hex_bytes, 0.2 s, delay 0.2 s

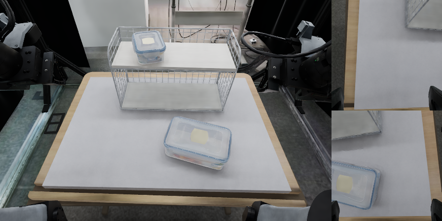R 263 303 325, -11 90 43, 98 17 -10, 90. L -281 290 340, 10 88 46, 99 -12 2, 86. Camera 565, 0 75 66, 100 0 0

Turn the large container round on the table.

6AB8F7928A288499A44586FF8979A65DF7B6657674
